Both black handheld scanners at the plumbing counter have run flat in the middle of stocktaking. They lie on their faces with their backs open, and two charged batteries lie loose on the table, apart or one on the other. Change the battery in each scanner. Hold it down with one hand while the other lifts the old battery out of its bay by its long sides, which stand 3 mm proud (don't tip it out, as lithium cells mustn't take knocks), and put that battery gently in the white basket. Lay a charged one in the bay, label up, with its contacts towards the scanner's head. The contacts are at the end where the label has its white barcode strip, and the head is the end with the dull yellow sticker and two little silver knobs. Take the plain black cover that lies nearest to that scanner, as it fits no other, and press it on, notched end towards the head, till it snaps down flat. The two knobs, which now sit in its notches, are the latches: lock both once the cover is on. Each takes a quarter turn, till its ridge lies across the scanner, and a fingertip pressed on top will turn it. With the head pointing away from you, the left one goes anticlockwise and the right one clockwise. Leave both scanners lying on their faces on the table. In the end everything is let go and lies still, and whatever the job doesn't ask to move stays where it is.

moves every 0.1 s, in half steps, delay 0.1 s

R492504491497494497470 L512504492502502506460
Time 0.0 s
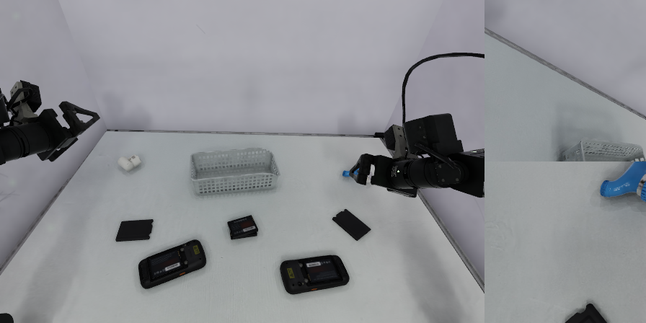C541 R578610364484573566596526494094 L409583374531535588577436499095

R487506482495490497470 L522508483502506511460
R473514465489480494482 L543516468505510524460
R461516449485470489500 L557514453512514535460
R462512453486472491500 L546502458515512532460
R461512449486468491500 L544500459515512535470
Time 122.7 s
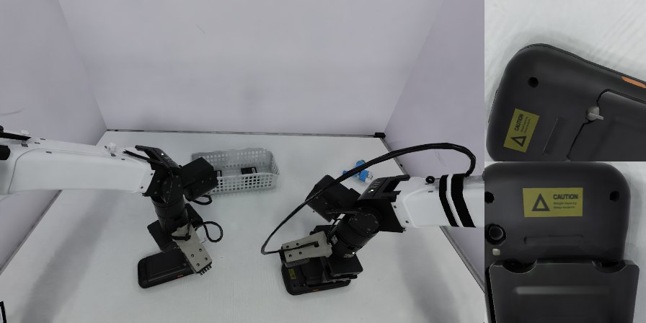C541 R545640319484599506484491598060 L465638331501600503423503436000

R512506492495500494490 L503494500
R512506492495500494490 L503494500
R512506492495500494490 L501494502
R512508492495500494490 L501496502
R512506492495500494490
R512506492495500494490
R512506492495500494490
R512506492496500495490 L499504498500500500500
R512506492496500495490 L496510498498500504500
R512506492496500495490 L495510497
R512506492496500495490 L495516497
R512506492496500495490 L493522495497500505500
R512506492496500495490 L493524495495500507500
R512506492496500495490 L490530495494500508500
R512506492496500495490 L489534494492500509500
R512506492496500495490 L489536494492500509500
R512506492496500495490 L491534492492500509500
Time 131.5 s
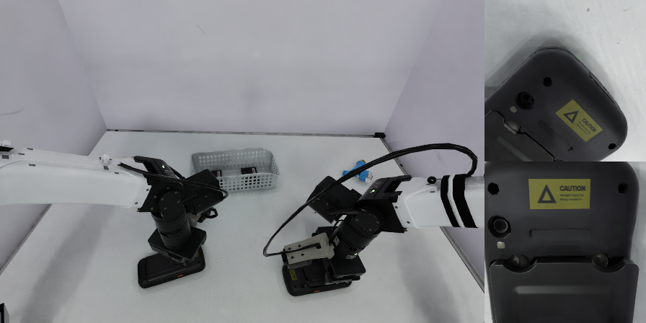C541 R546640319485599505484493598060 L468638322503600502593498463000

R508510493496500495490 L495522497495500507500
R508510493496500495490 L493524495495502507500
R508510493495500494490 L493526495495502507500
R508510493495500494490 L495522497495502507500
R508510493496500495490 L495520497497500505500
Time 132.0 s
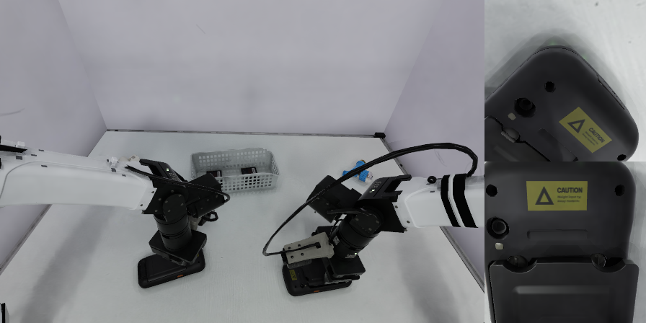C541 R546640319485599505484493598060 L468640322500600500593500463000

R508510493496500495490 L496514498
R508508493 L496514498
R508508493 L496514498
R508508493 L496514498
R506508495 L496512498
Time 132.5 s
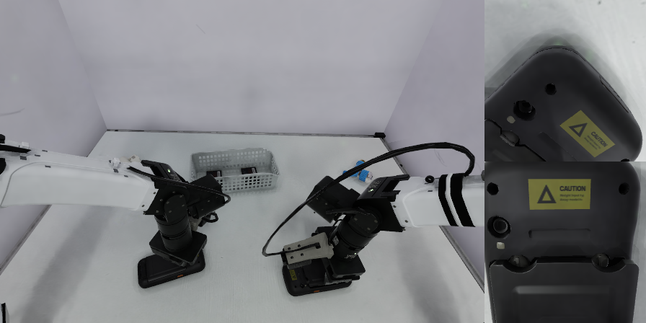C541 R547640318486599504484494598060 L468641322500600500593500463000

R503504497 L496512498
L496512498
L496512498
L496512498
L496512498
L496512498
L496512498
R502508499499502498490 L496512498497548503500
R503514497497502497490 L496512498497596503500
R503516497496502495490 L496512498497636503500
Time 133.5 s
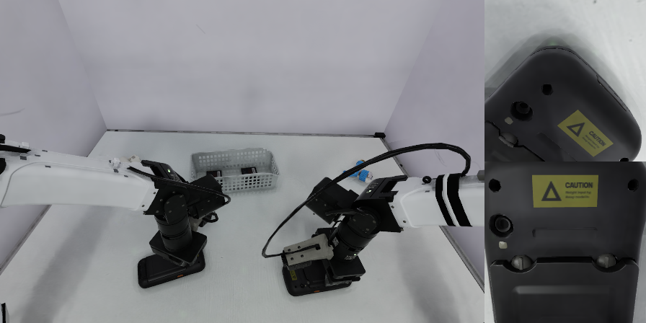C541 R547641318487599503484495599060 L468641322500600500589500455000

R504520499493502492490 L497512497497658503500
R504520499492502491490 L497512497497670503500
R503520497489502491490 L497512497497676503500
R502510499491502492490 L497512497497678503500
R500502500493502492490 L497512497497678503500
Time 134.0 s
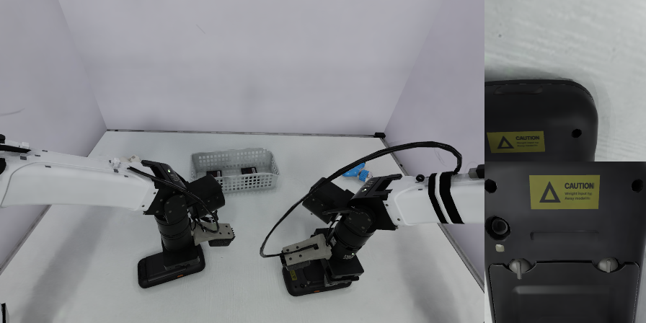C541 R547642318489599501484497599060 L468641322499600500521500402000

R500502500495502494490 L497512497497680503500
R500502500496502495490 L496512498497680503500
L496512498497632503500
L497512497497586503500
L499498498500546500500
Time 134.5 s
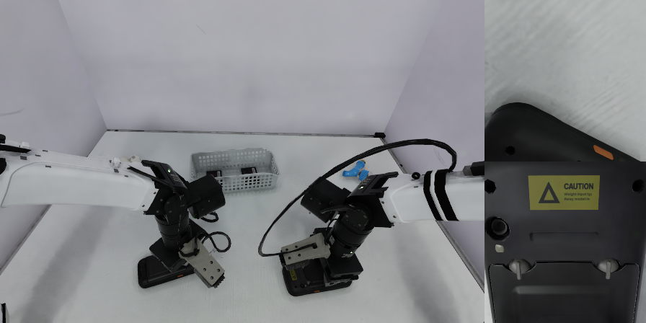C541 R547642318490600499484499599060 L468641322500600501434501425000

L502484499502526496500
L505466503506514492500
L507448505508510488500
L508448506508506488500
L507436502506504489500
